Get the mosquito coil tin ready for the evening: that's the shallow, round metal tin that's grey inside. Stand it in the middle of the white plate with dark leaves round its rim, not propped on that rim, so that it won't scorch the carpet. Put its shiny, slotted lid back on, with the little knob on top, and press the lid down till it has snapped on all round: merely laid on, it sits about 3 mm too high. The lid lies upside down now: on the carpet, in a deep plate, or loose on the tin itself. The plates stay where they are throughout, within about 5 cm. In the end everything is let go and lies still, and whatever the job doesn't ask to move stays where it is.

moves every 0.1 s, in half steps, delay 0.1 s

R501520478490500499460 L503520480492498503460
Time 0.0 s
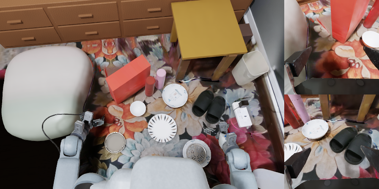C569 R599812329485559579598501518102e606742181 L431811342525561576595500468102e414749195

R502542454482502496460 L505542462483498504460
R501548444480502495460 L512550453479500503460
R497548443478502495460 L508550453479498505460
R499548443478502495460 L508548453479498507467
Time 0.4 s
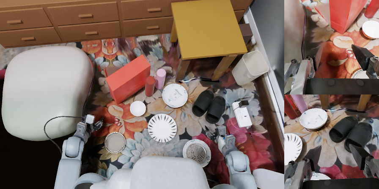C569 R600820320488568572599500516055e606740179 L432819335522570568595499470054e414748194

R497546445480500495464e521478495 L510546455481498506480e486490498
R499548443478500495479e527476497 L512546455481498506493e484490500
R500550441478500495491 L510550451479500505500
R497548445478502495500 L512548453479500503500
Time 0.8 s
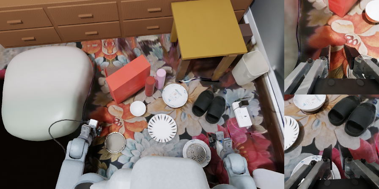C569 R600829309491579561599499515014e609737178 L433829325517580558596500472028e412747194

R499550443478502495500 L508548455479498505500
R499548443478502495500e525484507 L508550455479498505500
R501546446480502497500e531480512 L509546459481498506500
R501532464486498498500 L502532470487502506500
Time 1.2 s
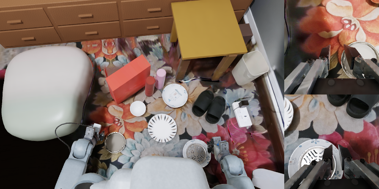C569 R600839298495587549599499513013e611736178 L435839316513588546597498475028e406744197

R500526470488500496500 L505526474490502503500
R502524472490500497500 L503526476490498503500
R499522474492500499500e528484516 L503524478492500503500
R501522476492502499500e536480521 L504520482492502503500
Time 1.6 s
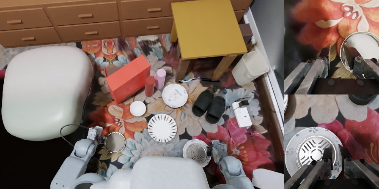C569 R600844292496591542599498513013e614734180 L435844311511591539597499475028e398740203

R502516482492500497500 L500516484494500501500e474486527
R498512488494500499500 L499512490496500501500
R502510488494500499500e526486520 L502514488496500501500
R502512486e535480525 L503512490496500501500e479488525
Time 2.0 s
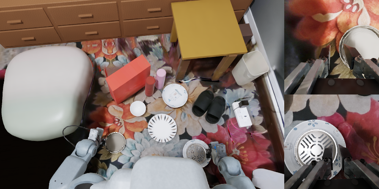C569 R600847288497593538599498512013e618732182 L436847308510593536597499475028e394738207

R504512488496498497500 L501512490494500501500e472482533
R500512488494500497500 L499510492
R501506494e516490514 L501506496
Re517488512 L498504498e493496509
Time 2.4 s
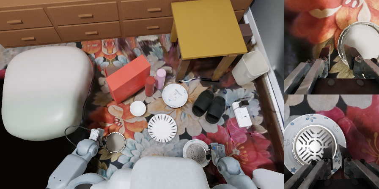C569 R600849286498594535599498512013e622730185 L436849306510594533597499475028e391736211

Le493496509
hold
hold
hold
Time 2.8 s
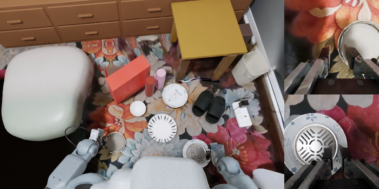C569 R600849286498594535599497512013e623729187 L436849306510594533597499475028e391736211

R504526499500502502500 L503512492500486502500
R508548497499504504500 L506522487500476500500
R507542491497504504500e509504521 L513520481498484498500e508508499
R503534492e517498526 L502524488498486500500e494498515
R504530497498500500500 L501528494500488502500
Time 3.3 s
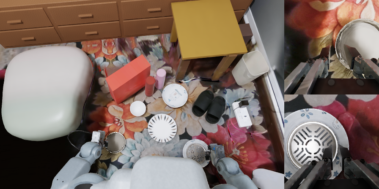C569 R601856286497594535599499510013e624731189 L437853305505594534599499488028e394739209

R503526496 L505526491500490500500
R500518498 L503522492e491498519
R496512499e512494518 L500520498e480492532
R496512497e517492520 L498520500
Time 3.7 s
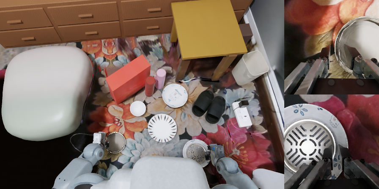C569 R601860286497594534600500509013e625731192 L437858304503594534600499493028e394740212

R501510496 L500518498
R500510498 L500516498
R500510498 L502514500e489496525
R498508500e510496513 L502514500e484492528
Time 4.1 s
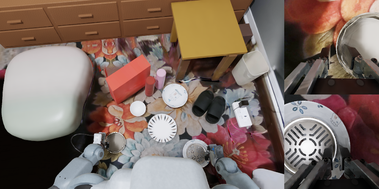C569 R602862286497594534599499510013e626731195 L438861303503594534600499493028e393740214

R496506497e511494511 L498508500
L500504498
hold
hold
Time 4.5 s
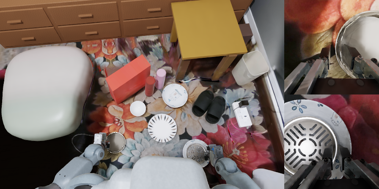C569 R601863285497594534600500510013e627730196 L438862303503594534600499493028e391739217

hold
R500502500
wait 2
Le493494509
R498502500500500502487 L500500500500500500471e493494509
R498502500500500502487 L498500500500502500471
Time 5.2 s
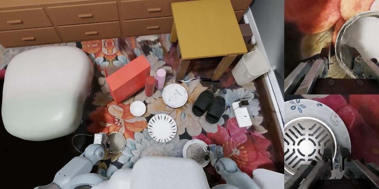C569 R602863285497594534600500510010e627731196 L438862303503594534600499493023e391739218

R498500500500502500494 L500500500500500500482
L500500500500500500490
Re505496505 L502500500500500500490
Re505496505 L502500500500500500490
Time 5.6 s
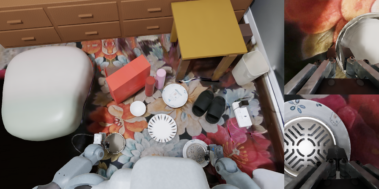C569 R602863286497594534600500509002e628730196 L437862303503594534600499493010e390738219

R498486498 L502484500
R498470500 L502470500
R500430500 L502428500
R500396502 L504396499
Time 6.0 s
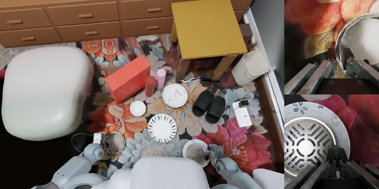C569 R602857285497594533600500508002e630726197 L436856303502594533600500493009e388735219

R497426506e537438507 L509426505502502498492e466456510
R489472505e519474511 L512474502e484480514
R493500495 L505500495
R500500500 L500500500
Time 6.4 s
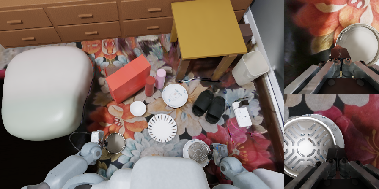C569 R602848285497594534600500509002e635718197 L437847303503594534600499493000e383729219

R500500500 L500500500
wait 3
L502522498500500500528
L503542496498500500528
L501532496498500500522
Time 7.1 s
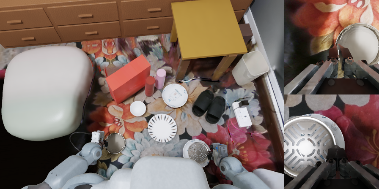C569 R602848285497594534600500509002e635718197 L437849303504594534600499492013e384730219

L498526500500500502507
L500528502e501508520
L502532498e501508522
L496518501
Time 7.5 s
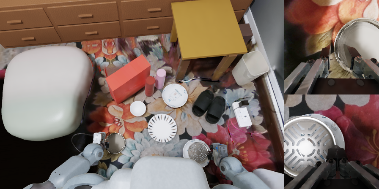C569 R602848285497594534600500509002e635718197 L438855303503594533600499493028e386733221

L498514502
L502516502
L500518500
L500516500
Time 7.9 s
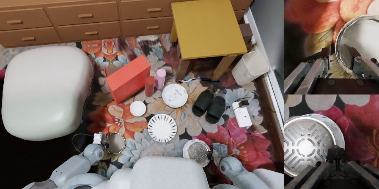C569 R602848285497594534600500509002e635718197 L437859303503594533600499492028e386734222

L500514502e500502512
L502514502e500502514
L498512502
L498506500
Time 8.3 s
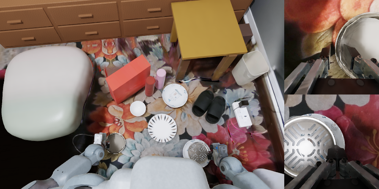C569 R602848285497594534600500509002e635718197 L437862303503594533600500493028e387735224

hold
L502500502500500500472
L502500502500500500472
L502500500500500500483
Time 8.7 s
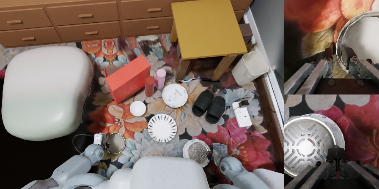C569 R602848285497594534600500509002e635718197 L437862303503594533600500493014e387735224

L502500500500500500490
L502500500500500500490
L502500500500500500490
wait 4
L500486500
L500472500
L500448502
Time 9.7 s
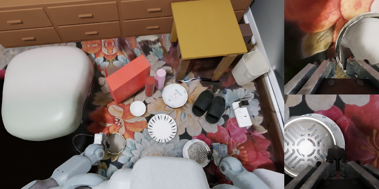C569 R602848285497594534600500509002e635718197 L437860303503594533600500493010e386734224

L502434500
L504456503
L506484501
L501500496
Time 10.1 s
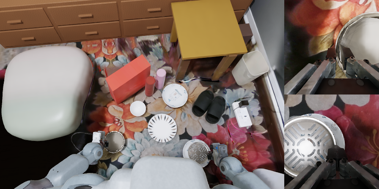C569 R602848285497594534600500509002e635718197 L437852303503594534600500493010e383730224

hold
hold
R490490513499500506500 L523484507
R482482526500500512500 L546468516
R483474540502502512500 L567456527
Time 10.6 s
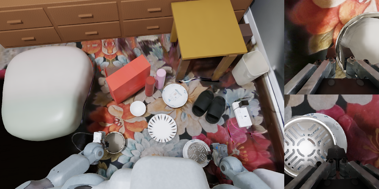C569 R599846287492594533599505509002e636717198 L441850304502595532600500493010e384732225

R483474540500502512500e516488530 L569468529503506496490
R479474538500500512500e520484535 L572482532502510498490e517528539
R481474538502500512500 L569490529500510500490e518528547
R477476533500502514500 L571492529500510498490
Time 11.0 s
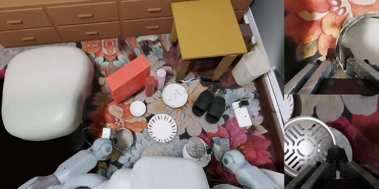C569 R596842293485593534599513508002e638716202 L453845308504594533599500489010e388737228

R481478534500500512500 L569496531502510498490
R485476538502500512500e512490530 L565500529502510500490
R483476536500502514500e514486532 L565500529500510500490e524522560
R485478534500502512500 L567500529500510500490e521516569
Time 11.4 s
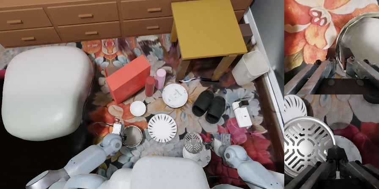C569 R590836300474591534597525507002e639715206 L470845313508595532598498480010e396745237

R481478534500502512500 L562498534502512502490
R480478532500500512500 L567500529500512500490
R479476538500500514500e506496529 L565500529500510500490
R479476538500502514500e510492532 L563500530502510500490e532512563
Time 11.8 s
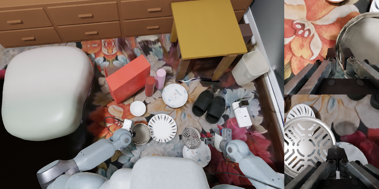C569 R586832305467588534594533506002e640715209 L482845319510594531596499473010e401749246

R485478534500502512500 L565500529502510500490e529504572
R479478534500502514500 L563500530502512502490
R479478534500502512500 L567500531500510500490
R479476536500502514500e505500527 L563502528500510500490
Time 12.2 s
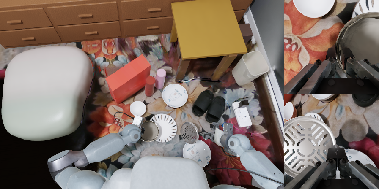C569 R582828312459585534590542505002e641715214 L496845324513594531594499466010e409752258

R479476538502502514500e506494533 L561504530502510502490e540498566
R488482533501500510500 L557504528502510502490e535490571
R489488519499500506500 L533502523502506502490
R489490519501500506500 L524510515
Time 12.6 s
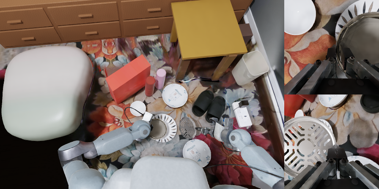C569 R578823318451580534586550504002e641715219 L508845329514594530591499459010e417753268

R488490517501500508500e505492521 L527516512e521490539
R489490519499502506500e507488525 L528514514e520484549
R496492512499500504500 L516508518
R494494511 L513508512
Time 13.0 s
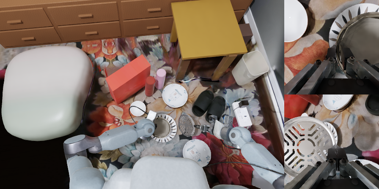C569 R575820322447577535583555504002e642715222 L514848331514594530591500459010e422751276

R497496508 L513508506e510484532
R495496507500500502500e504490517 L513506508e507478539
R493496509499500504500e506488519 L508504513
R499496508 L511506509
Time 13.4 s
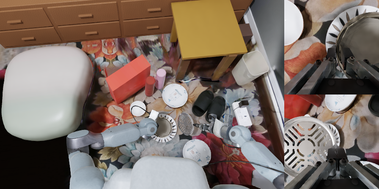C569 R574820322446577535582557504002e642714223 L517849332514594530591499459010e425750280

R499496508500500502500 L511506506
R497498504 L505502507e503486523
L499500506e497484520
L495500505
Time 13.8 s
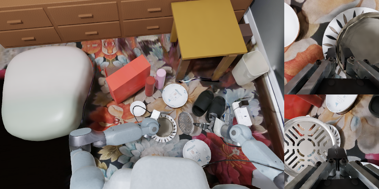C569 R575819324445576535582557504002e642714225 L519850332514594530591499459010e427749283

L496500503
L497500504
L497500504
L497500504
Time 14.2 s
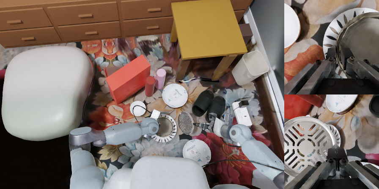C569 R574819324445576534582557504002e642714225 L519850332514594530591499459010e427748284

L497500504
L497500504
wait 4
L500516500
L502530500
L500532498
L501528494e508494513
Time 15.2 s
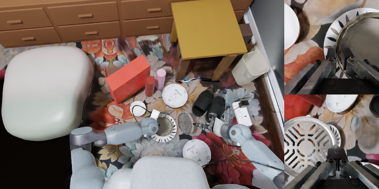C569 R574819324445576534582557504002e642714225 L518854334514594531591500459010e428748284

L499524496e506490515
L500518500
L500508500
L502508498
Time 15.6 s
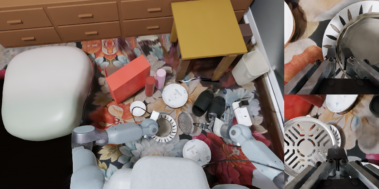C569 R574819324445576534582557504002e642714225 L518858333514594530591500459010e429748286

L502512498
L502516498e507494511
L501516496e507494511
L500508500
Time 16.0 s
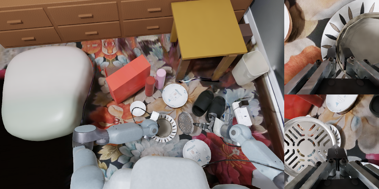C569 R574819324445576534582557504002e642714225 L518860333514594530591500459010e430748286

hold
L500500500500502500515
L500500498500502500515
L500500498500500500512
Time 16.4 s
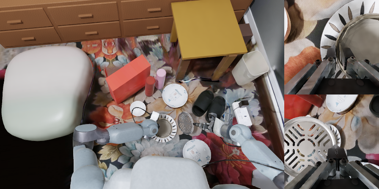C569 R574819324445576534582557504002e642714225 L518860333514594530591499459020e430747287

hold
hold
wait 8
R490498501501502506500 L500470500
R480496501500502512500 L498440500
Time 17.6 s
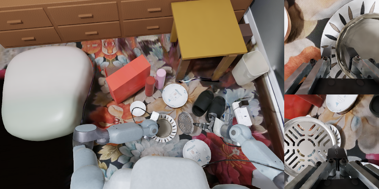C569 R574819324444575535581559504002e642714225 L518859332514594530591500459023e429747287

R474498501500502514500 L504422503
R486502500499500506500 L507450505
R480502497499500510500e502496514 L494456497498500488500
R470498500500502516500e500500516 L475446489495498479500
